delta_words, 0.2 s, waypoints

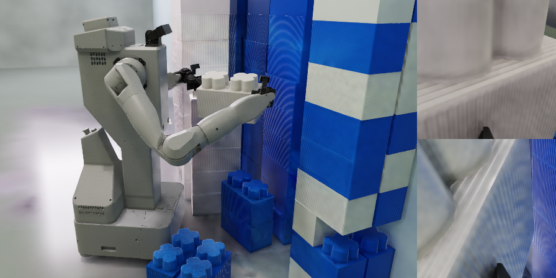R 236 420 1682, -4 31 95, 99 13 0, 0. L -26 403 1866, 50 16 -85, -87 8 -49, 0. Camera 1268, 0 34 94, 100 0 0

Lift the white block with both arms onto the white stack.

R left 6 up 54 away 54 tipaway 3 ccw 5 L right 7 up 37 away 48 tipnear 1 ccw 3 tipright 1
